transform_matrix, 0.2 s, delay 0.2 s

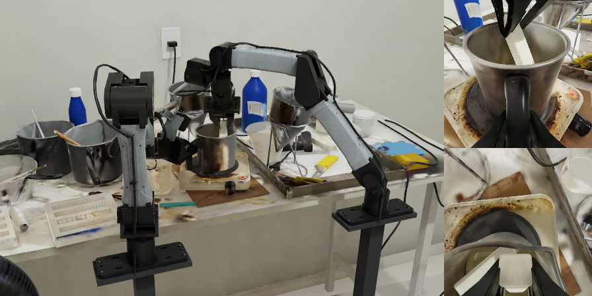R 367 -21 159, 35 -18 -92, -42 -91 2, 23. L 302 100 129, 40 -87 -29, -91 -42 2, 18. Camera -953 469 675, 87 -32 -38, -35 -94 0
right matrix: 0.836 -0.425 0.347 0.367 -0.385 -0.905 -0.181 -0.021 0.391 0.017 -0.920 0.159; gripper: 0.023
left matrix: 0.136 -0.909 0.395 0.302 -0.253 -0.417 -0.873 0.100 0.958 0.019 -0.287 0.129; gripper: 0.018

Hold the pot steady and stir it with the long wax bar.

right matrix: 0.785 -0.202 0.586 0.370 -0.171 -0.979 -0.109 -0.008 0.596 -0.014 -0.803 0.186; gripper: 0.000
left matrix: 0.138 -0.908 0.395 0.302 -0.254 -0.418 -0.872 0.100 0.957 0.020 -0.288 0.129; gripper: 0.000
